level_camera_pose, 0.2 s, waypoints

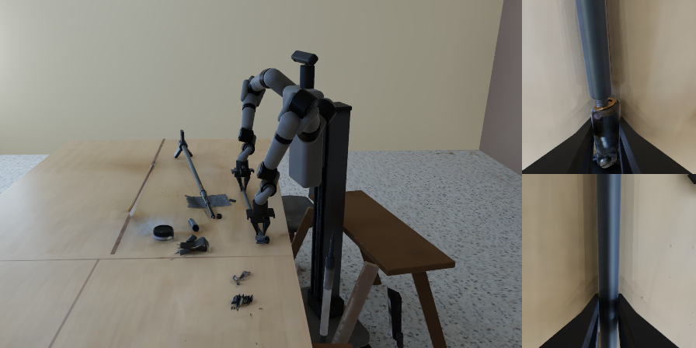R -83 817 2037, 3 98 -19, -98 0 -18, 15. L -2 819 1588, 0 100 -1, 99 0 10, 20. Camera 833, 0 34 94, 100 0 0
R479704759503598481402500482015 L499705647500600499599500510020

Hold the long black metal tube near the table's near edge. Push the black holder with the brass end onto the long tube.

R479705759504598480402500482040 L500705647501600500599500511000
